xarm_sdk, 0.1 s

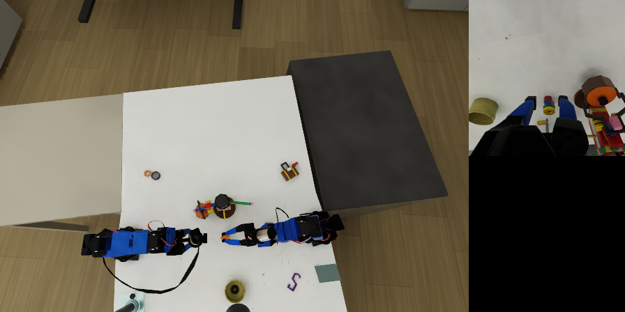R -15 -10 102, -3 100 -3, 100 3 -3, 9. L 0 104 95, -2 -38 -93, 100 -6 1, 31. Camera -25 -43 894, 33 -1 -94, -8 -100 -1
right.set_servo_cartesian([-15.4, -9.9, 102.0, -131.0, -87.8, 42.5])
right.set_gripper_position(70)
left.set_servo_cartesian([0.0, 103.6, 95.4, 179.6, 22.3, 86.6])
left.set_gripper_position(230)

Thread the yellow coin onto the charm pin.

right.set_servo_cartesian([-11.8, -9.1, 102.2, -129.4, -87.8, 40.9])
right.set_gripper_position(0)
left.set_servo_cartesian([-0.1, 103.7, 95.4, 179.6, 22.3, 86.7])
